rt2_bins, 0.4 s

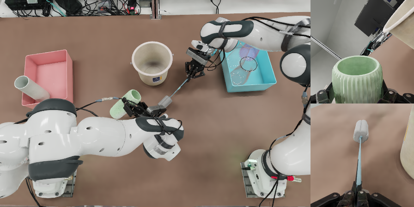R 454 -177 69, -54 45 -71, 70 71 -9, 2. L 300 137 169, 79 61 -5, 36 -52 -77, 73. Camera -62 -14 1057, 35 2 -94, 0 -100 -2

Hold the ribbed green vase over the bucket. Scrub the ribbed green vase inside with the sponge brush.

0 127 130 112 136 124 131 255 128 128 128 128 128 128 158
